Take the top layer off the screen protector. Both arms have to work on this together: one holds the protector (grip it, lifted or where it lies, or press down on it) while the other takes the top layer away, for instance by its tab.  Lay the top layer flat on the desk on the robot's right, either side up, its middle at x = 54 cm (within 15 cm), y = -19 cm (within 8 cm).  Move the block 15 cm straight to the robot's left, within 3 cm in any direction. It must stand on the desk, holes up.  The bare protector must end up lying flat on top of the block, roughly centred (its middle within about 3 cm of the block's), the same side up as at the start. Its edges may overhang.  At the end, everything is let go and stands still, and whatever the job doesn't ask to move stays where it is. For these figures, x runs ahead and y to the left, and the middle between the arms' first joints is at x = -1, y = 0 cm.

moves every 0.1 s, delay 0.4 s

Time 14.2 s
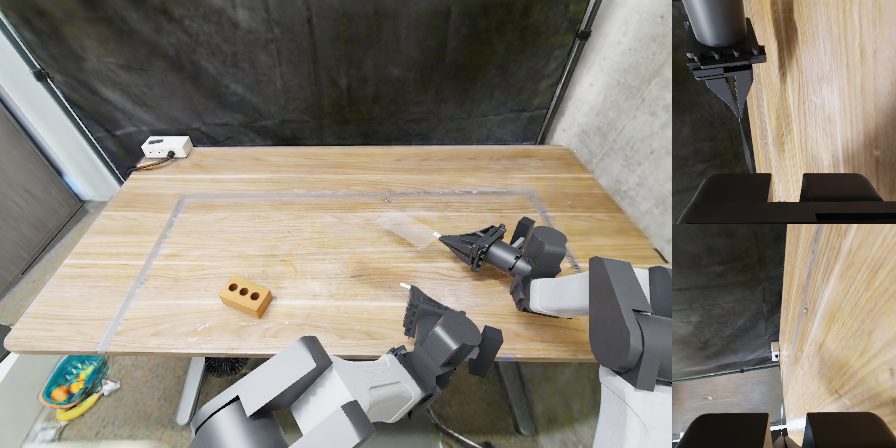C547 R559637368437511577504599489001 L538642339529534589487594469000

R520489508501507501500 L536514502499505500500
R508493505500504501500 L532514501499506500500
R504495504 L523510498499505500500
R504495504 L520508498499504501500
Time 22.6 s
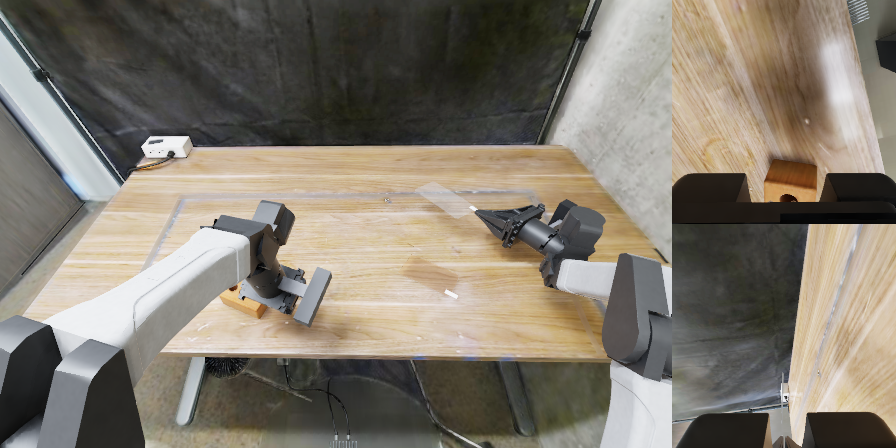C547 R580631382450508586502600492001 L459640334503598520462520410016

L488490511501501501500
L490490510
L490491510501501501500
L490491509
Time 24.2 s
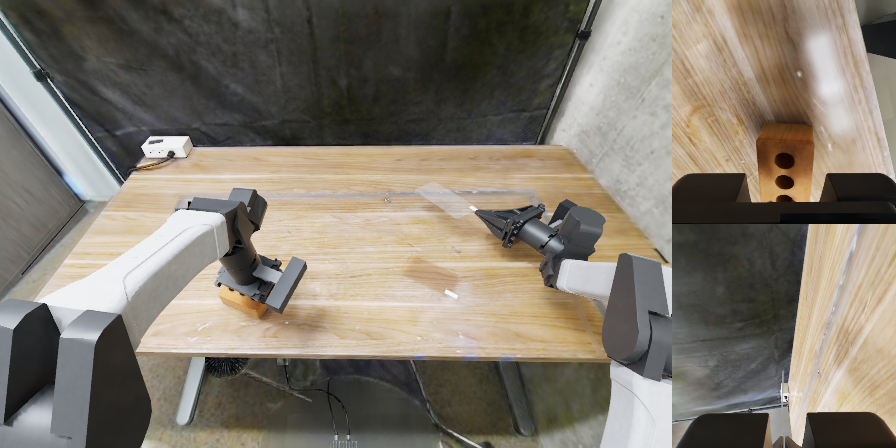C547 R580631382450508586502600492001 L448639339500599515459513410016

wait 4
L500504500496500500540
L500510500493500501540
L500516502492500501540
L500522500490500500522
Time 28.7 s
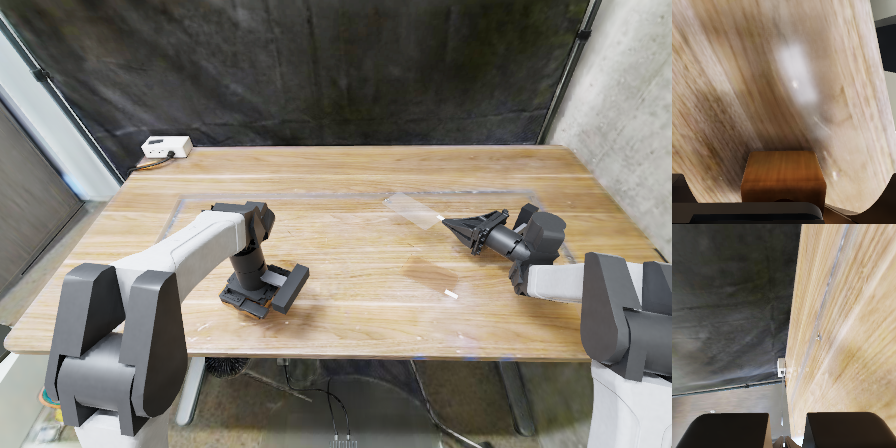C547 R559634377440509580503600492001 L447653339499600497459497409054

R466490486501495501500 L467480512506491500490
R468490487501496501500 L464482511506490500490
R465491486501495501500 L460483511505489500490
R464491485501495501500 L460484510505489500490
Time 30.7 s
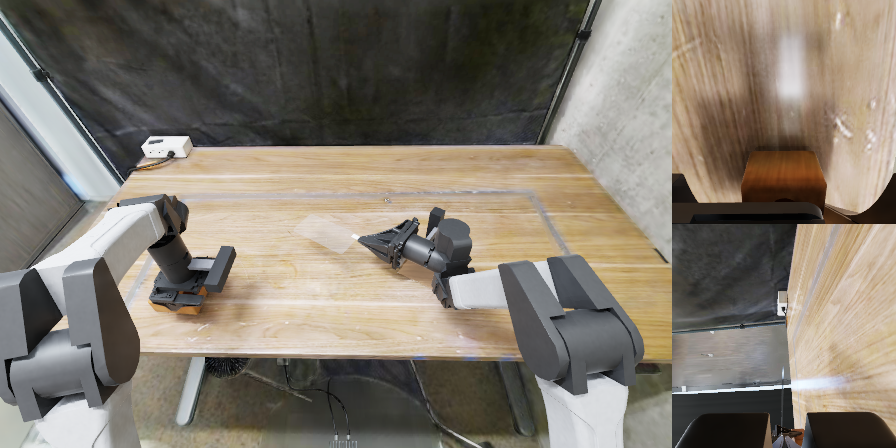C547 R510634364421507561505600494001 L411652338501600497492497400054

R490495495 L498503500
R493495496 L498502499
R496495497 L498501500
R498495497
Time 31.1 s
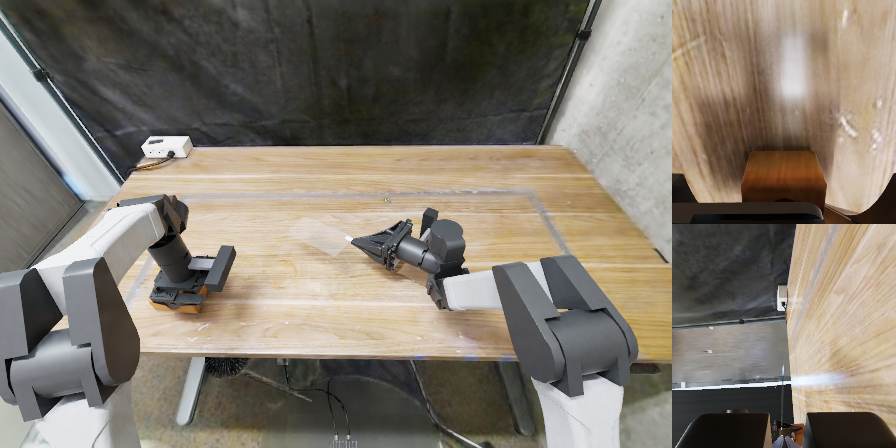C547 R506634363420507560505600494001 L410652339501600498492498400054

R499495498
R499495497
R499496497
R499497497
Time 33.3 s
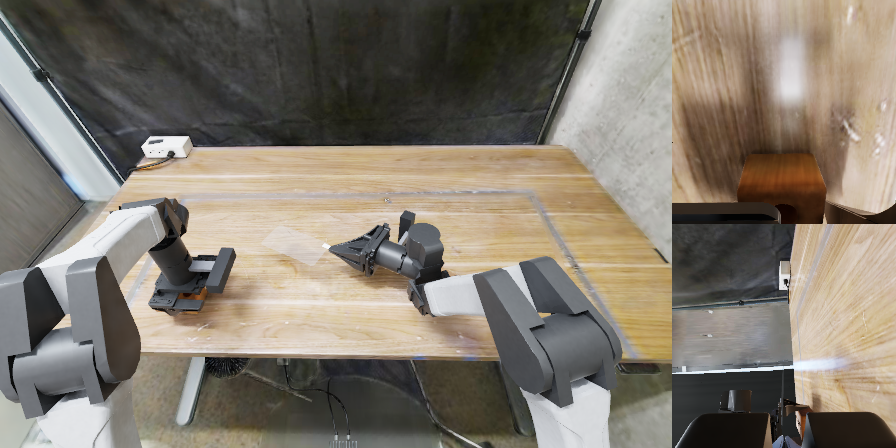C547 R493632356415506553504600495001 L410654339501600497493497400075

R465525499496495499500 L500470502507501502500
R463525499496495499500 L500460503509500503500
R467524500496496499500 L500458502510500503500
R465523498496495498500 L494460497509498503500
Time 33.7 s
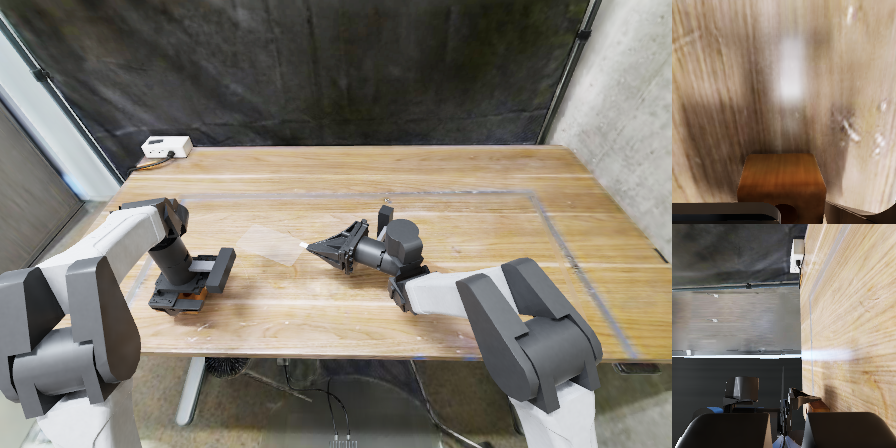C547 R481629353412503547503600499001 L410654339501600497493497400075

R460524496496494498500 L490465493507497502500
R461526494496493498500 L494471492506497501500
R456529489496492498499 L492473490505496501500
R452530486496491497499 L492474489505495500500
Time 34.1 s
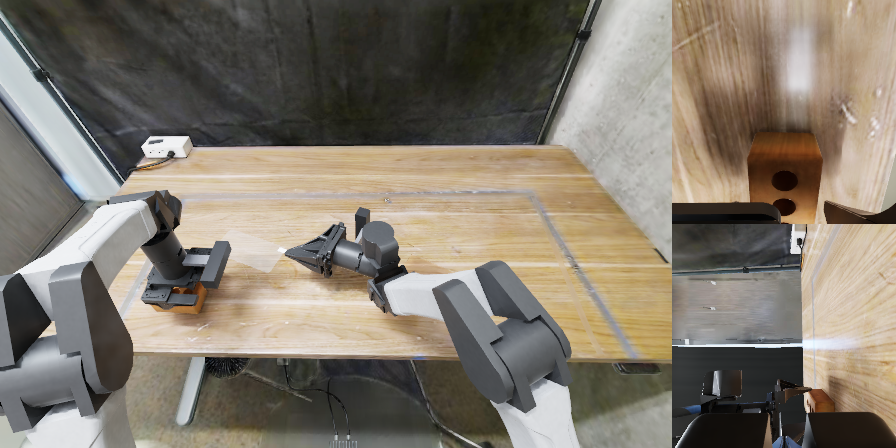C547 R471629351409503542503600499001 L408647339498600503496503400075

R455529485497491497499 L495478490505496499500
R451527482497490498498 L493477489505496499500
R449526481498490498498 L493476488505496499500
R453526482498490498497 L497479490504497499500
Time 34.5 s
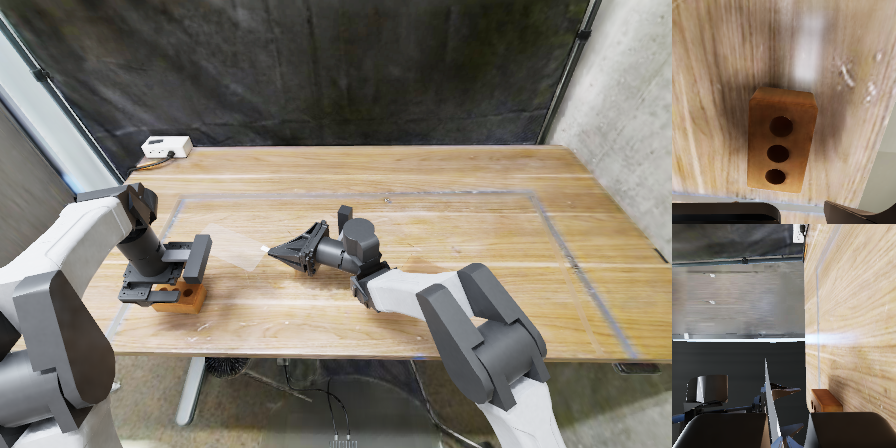C547 R461629351408503539502600499002 L399640337492599507504508400075

R451527480498489498497 L495478490504497499500
R449528479498489498497 L493476490505496499500
R455527479499489499496 L497477494505498499500
R464529480498491495500 L491471494507496500500
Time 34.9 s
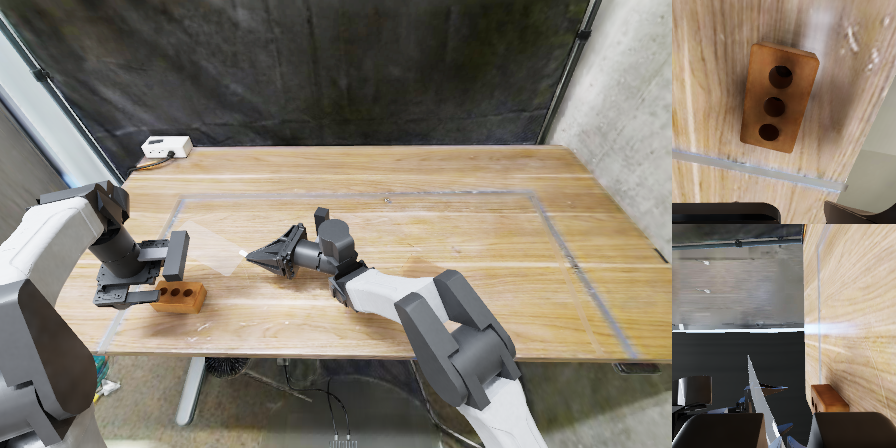C547 R449631349406503533503600499004 L390636332489599510515511402075

R480533491496495492500 L482467493508493501500
R493532502497499493500 L480468492508493502500
R499532508499500494500 L481469492508493503500
R499534507499500493500 L486472493507494502500
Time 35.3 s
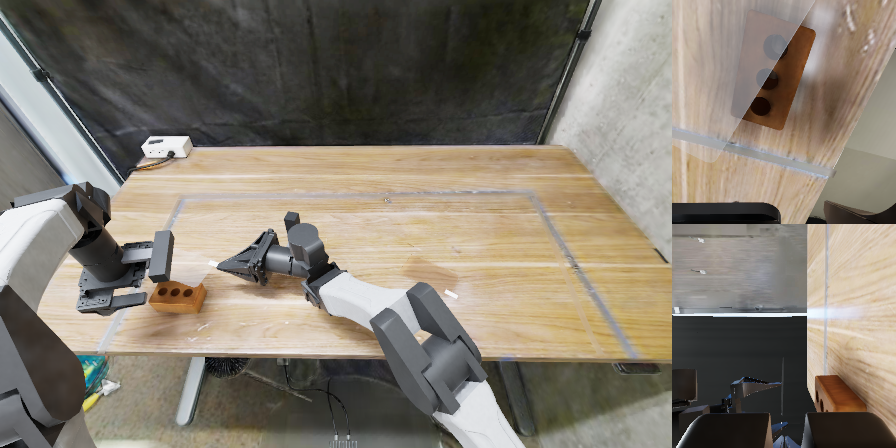C547 R435632343403503524503600499000 L387634329489599509521511403075

R498536506499500493500 L488472494507494502500
R498535505499500493500 L488473494506494502500
R498533505499501494500 L491475494506495502500
R499531505499501495500 L495477497505496502500
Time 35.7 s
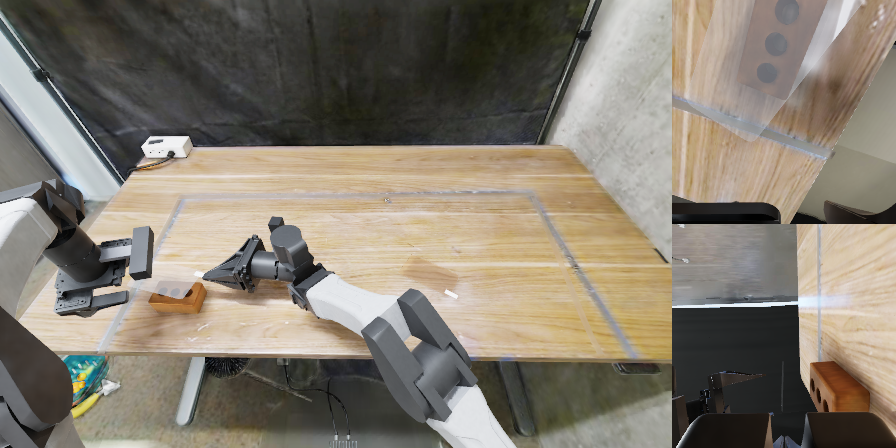C547 R430634340403509520509600496000 L380630326487598512528515405075

R498531505499501495500 L498480498504498502500
R497533504498500494500 L500481499504499502500
R496534504498500493500 L501483499504499502500
R494536502498500493500 L501484499504499501500
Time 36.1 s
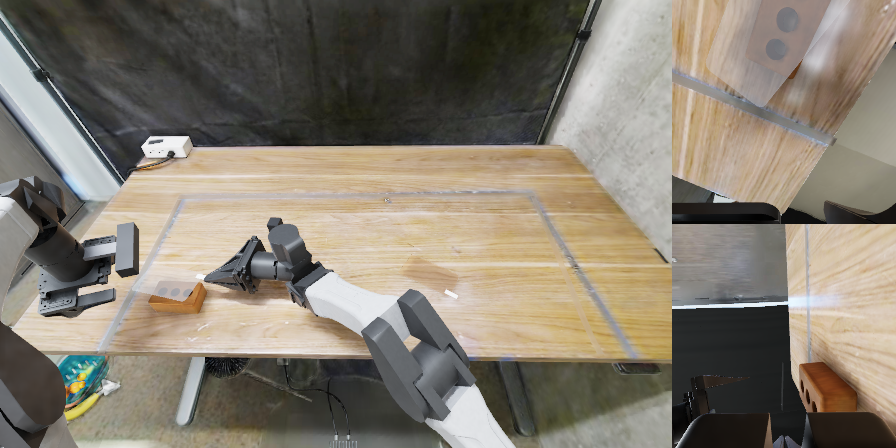C547 R430636340403514520513599495000 L376627324485598513533517407074

R495534501499500494500 L501484499504499501500
R496532501499500495500 L501485499504500501500
R498530502499500496500 L500488499503500501500
R499528503499500497500 L500493500
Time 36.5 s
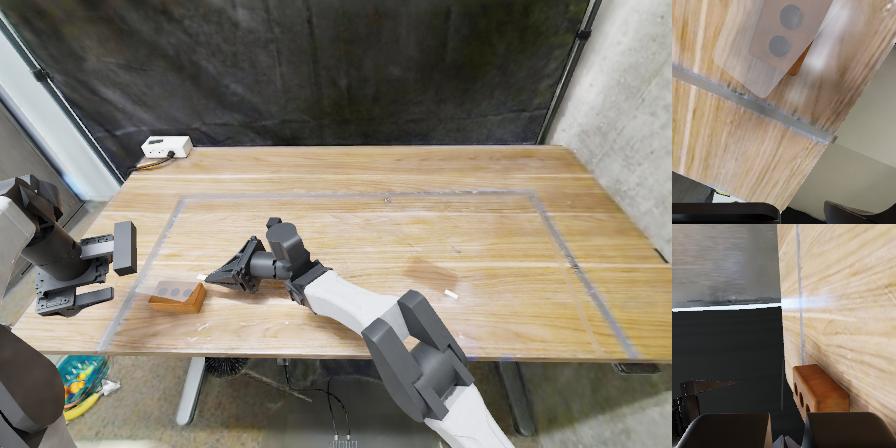C547 R430638341404518521517598494000 L375626324485598514534518407074

R499528503499500497500
R500528503499500497500 L501503500
R500527502499500497500 L501503500
R501521501498500497500 L501503500
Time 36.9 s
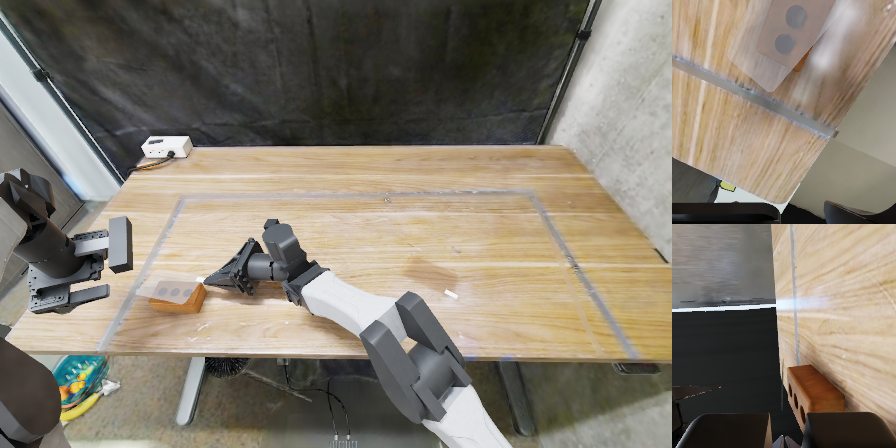C547 R429639340404520521519598494000 L375622324483597517534522408074

R501513501 L500503500
R501505501 L500503500
L500503500
L500503499
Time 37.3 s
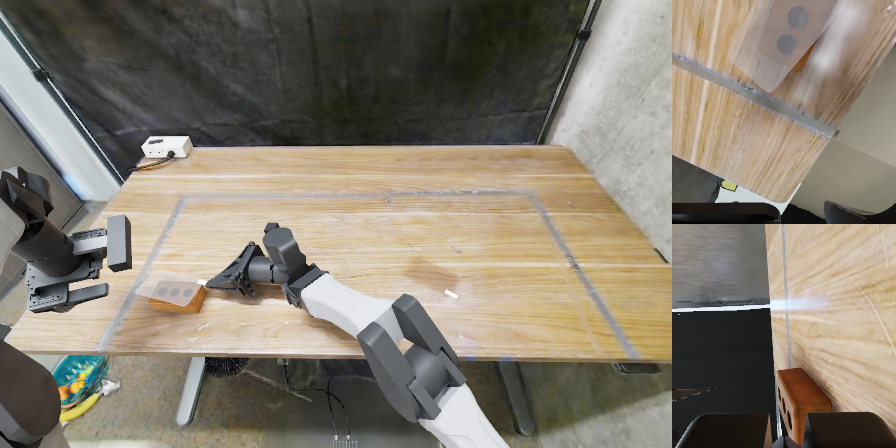C547 R428644341405521521520598494001 L375621324483597517534522408074

L500503500
L500502500
L500502500
L500502500
L500502500
L500502500
L500502500
L500502500
L500502500
L500502500
L500502500
L500502500
hold
hold
R500500500500500500529
R500500500500500500529
R500500500501500500523
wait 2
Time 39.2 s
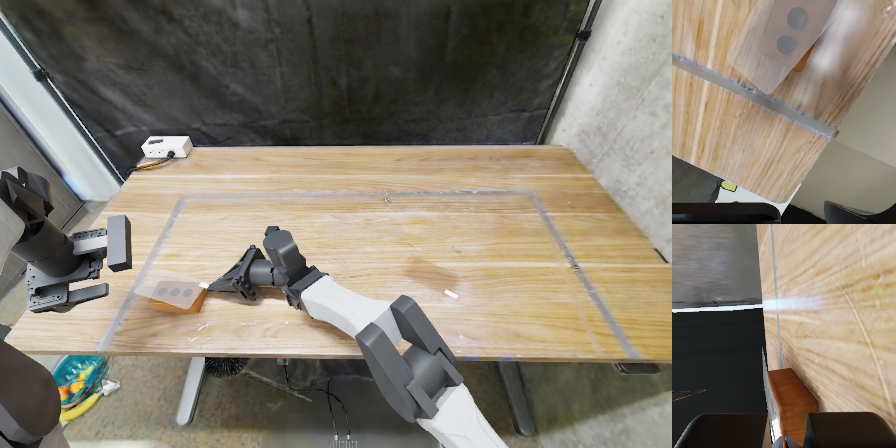C547 R428646341405523521522597493004 L375621324484597517534522408074

R500500500
R502500500
R504500499
R509500497
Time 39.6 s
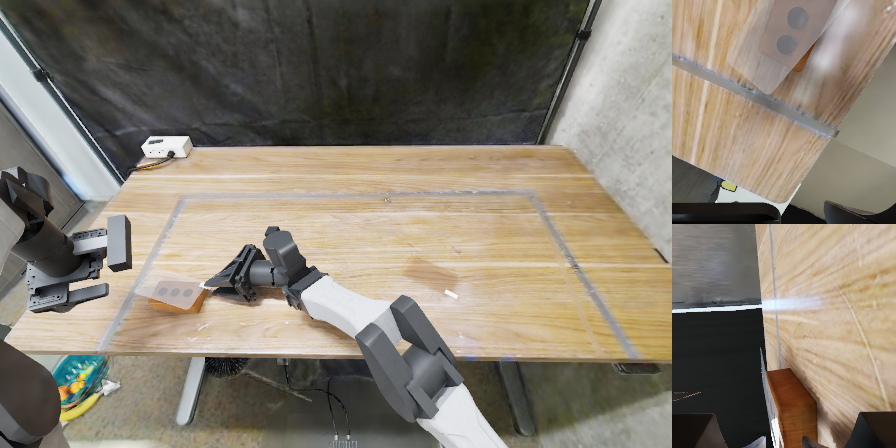C547 R428647341405523521522597493030 L375621324484597517534522408074

R514501495500501500500
R522499493
R528486495499503500500
R532481495499503500500
R532478497499504501500
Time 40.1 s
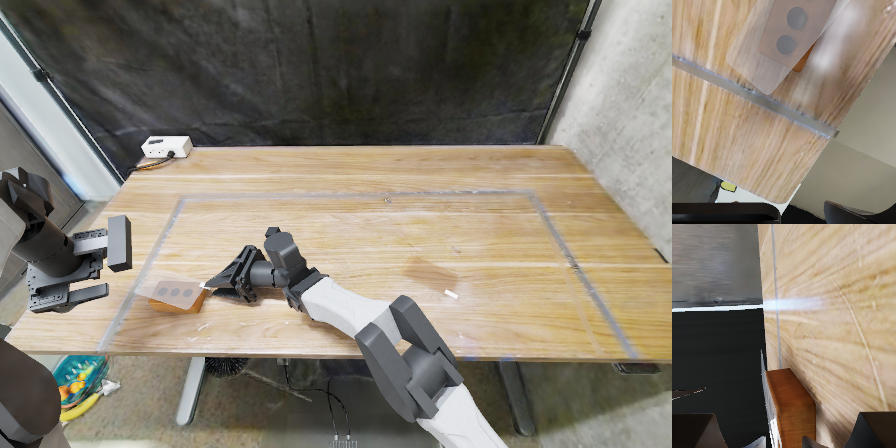C547 R429649340405522521522597494029 L375622324484597517534522408074

R529475498500503501500
R529465498500504501500
R530455496501504502500
R521455498502503503500
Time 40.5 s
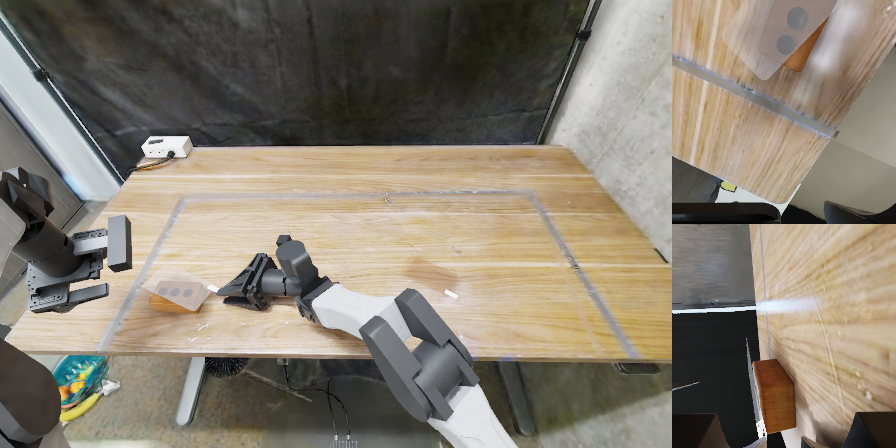C547 R436650337406524523523597493028 L375622324484597517534522408074

R512458500504502504500
R506467500503501504500
R505476498502500503500
R505479498
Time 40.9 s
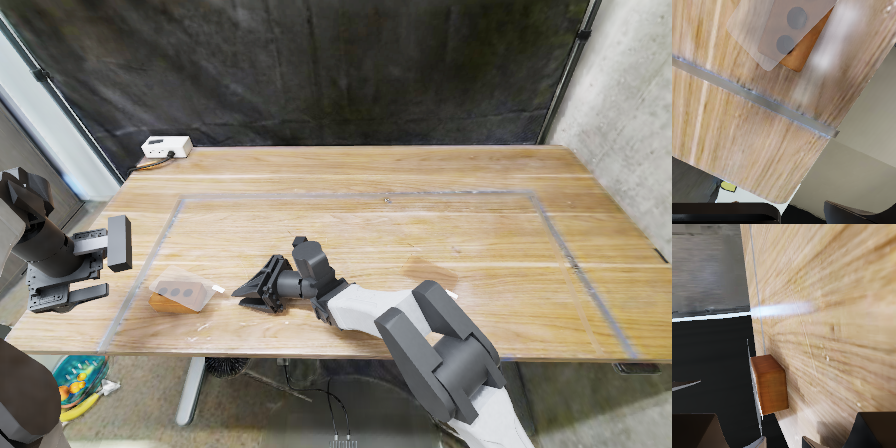C547 R444648336407527525525596489029 L375622324484597517534522408074

R505478498
R504478499
R502479500502500503500
R501486500
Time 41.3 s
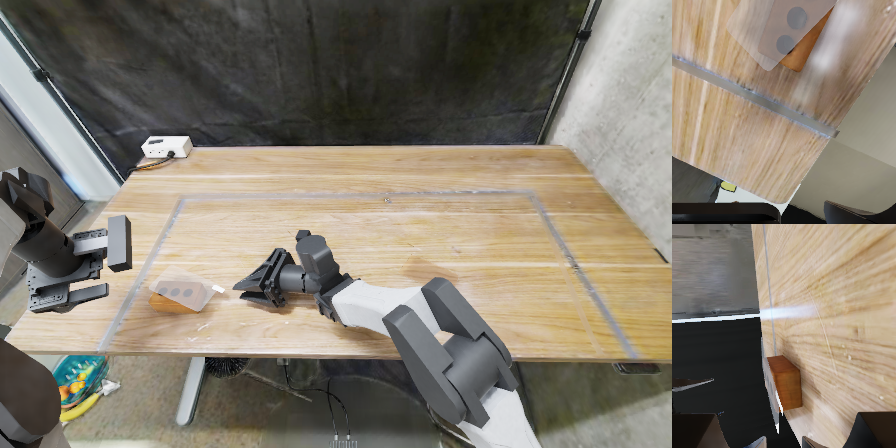C547 R445644337407525527523597491029 L375622324484597517534522408074

R501497499
R500505498
R500507498
R500506499
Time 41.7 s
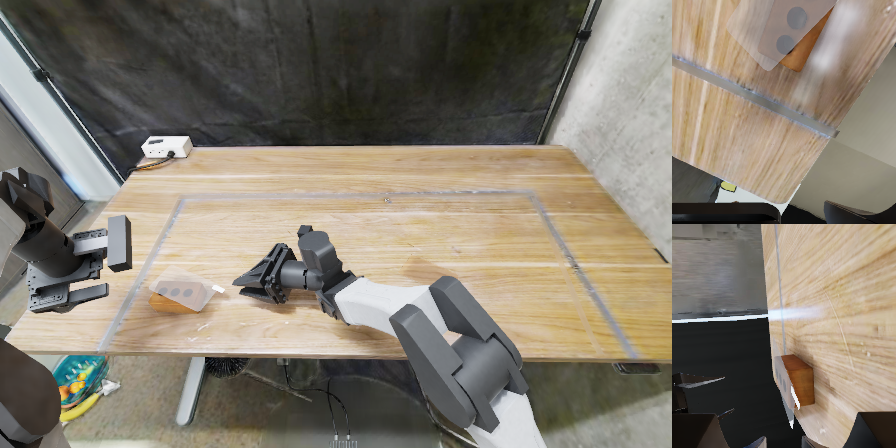C547 R446639337406522528521598493029 L375622324484597517534522408074

R500506499
R500506499
R500506499
R500505500
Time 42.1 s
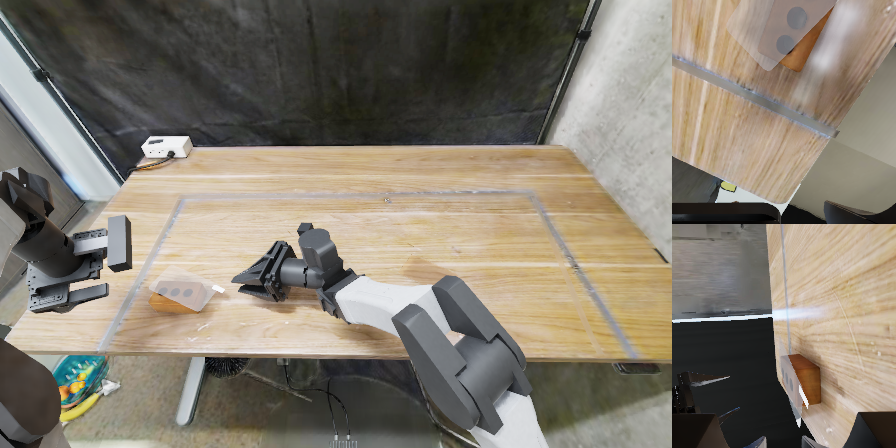C547 R446637337406521528520598493029 L375622324484597517534522408074

R500505500
R500504500
R500504500
R500504500
R500504500
R500504500
R500504500
R500504500
R500504500
R500504500
R500504500
R500504500
R500504500
R500503500
R500503500
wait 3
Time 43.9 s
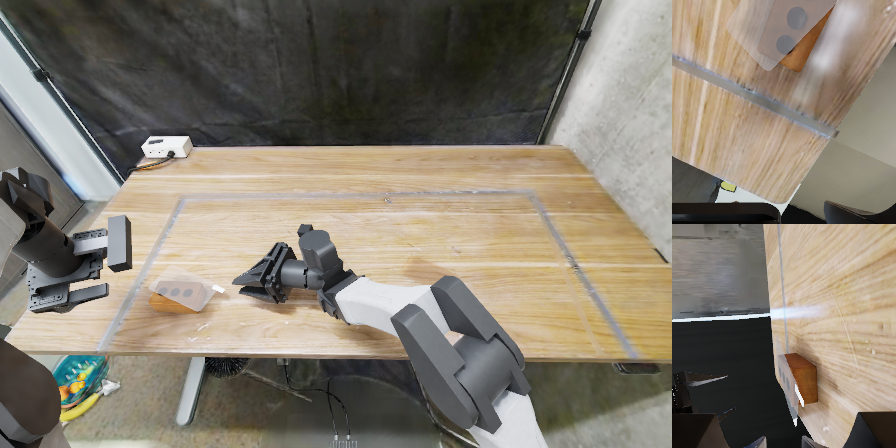C547 R446638337406522527521598492029 L375622324484597517534522408074

done
